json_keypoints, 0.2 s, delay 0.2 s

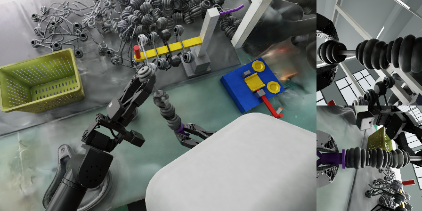R 254 -51 153, 66 67 -35, 61 -74 -27, 23. L 409 6 331, 49 -81 32, 71 16 -68, 49. Camera 152 58 894, 27 -9 -96, -30 -95 0
{"right": {"points": [175.0, -131.8, 194.6, 240.5, -35.4, 158.8, 267.1, -67.6, 147.0]}, "left": {"points": [350.4, 103.5, 292.7, 434.2, 12.1, 307.7, 384.5, 0.8, 355.0]}}

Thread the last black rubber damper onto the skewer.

{"right": {"points": [175.2, -132.0, 194.6, 247.8, -44.2, 155.5, 260.0, -59.1, 150.0]}, "left": {"points": [343.8, 100.3, 285.4, 412.7, 5.4, 314.3, 392.6, 0.8, 333.6]}}
